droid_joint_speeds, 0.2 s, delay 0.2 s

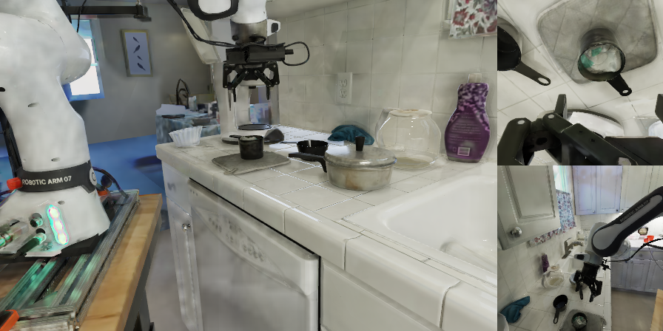R joints -9 -13 39 -144 44 140 -87, 407 292 190, 5 40 -92, -100 9 -1, 87. Camera 277 -643 274, 11 95 -28, 99 -13 -5

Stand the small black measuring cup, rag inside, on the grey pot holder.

[0.00, 0.00, -0.01, 0.00, 0.00, 0.00, 0.00, 0.00]
